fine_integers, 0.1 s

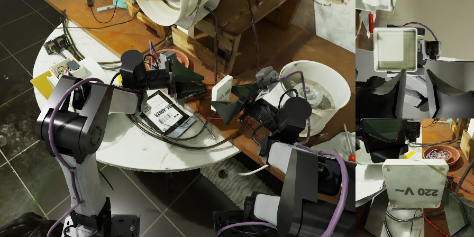R 310 -143 174, 70 71 8, 72 -69 -11, 80. L 332 -71 208, 7 -100 5, 21 6 98, 29. Camera -118 5 697, 56 -2 -83, -3 -100 0
30998,-14268,17381,-16748,-5996,-17382,8012,33170,-7124,20770,15102,2179,-1113,2948

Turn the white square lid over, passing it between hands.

31008,-14272,17403,-16744,-6000,-17388,6630,33219,-7807,20795,15122,2192,-1129,2968
